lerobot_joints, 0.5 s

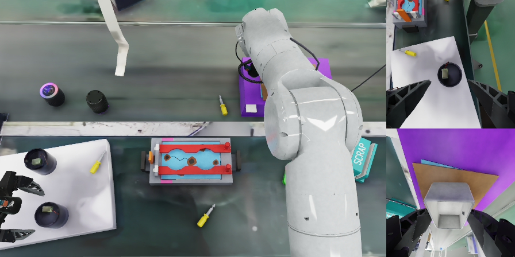R joints -156 95 89 -54 65 8 60, 571 -280 117, 9 -49 -87, 99 17 0, 62. L joints 84 58 -39 -123 -43 -33 -43, 175 373 133, -2 -34 -94, -100 7 0, 78. Camera 96 -2 859, 38 0 -92, 1 -100 1
{"right_j1.pos": -156.0, "right_j2.pos": 94.9, "right_j3.pos": 89.2, "right_j4.pos": -54.4, "right_j5.pos": 65.3, "right_j6.pos": 7.9, "right_j7.pos": 60.4, "right_grip.pos": 79, "left_j1.pos": 83.7, "left_j2.pos": 57.9, "left_j3.pos": -38.8, "left_j4.pos": -123.4, "left_j5.pos": -43.4, "left_j6.pos": -32.9, "left_j7.pos": -42.6, "left_grip.pos": 99}

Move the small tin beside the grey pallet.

{"right_j1.pos": -139.6, "right_j2.pos": 96.7, "right_j3.pos": 92.0, "right_j4.pos": -79.1, "right_j5.pos": 68.9, "right_j6.pos": 14.2, "right_j7.pos": 53.6, "right_grip.pos": 61, "left_j1.pos": 85.2, "left_j2.pos": 62.9, "left_j3.pos": -48.5, "left_j4.pos": -124.3, "left_j5.pos": -55.7, "left_j6.pos": -29.3, "left_j7.pos": -47.5, "left_grip.pos": 6}
